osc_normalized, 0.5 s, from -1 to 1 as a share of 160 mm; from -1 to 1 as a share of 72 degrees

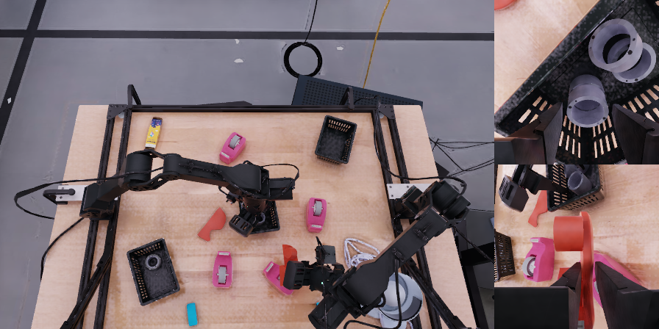R -183 -89 126, 42 53 -74, 5 -82 -57, 9. L -27 -4 45, -12 -14 -98, 80 -60 -1, 42. Camera -302 61 1060, 40 -3 -92, -1 -100 3

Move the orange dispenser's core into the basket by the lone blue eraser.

[0.000, 0.000, 0.000, 0.000, 0.000, 0.000, 1.00, -0.001, -0.003, 0.105, -0.001, -0.001, 0.000, 0.02]
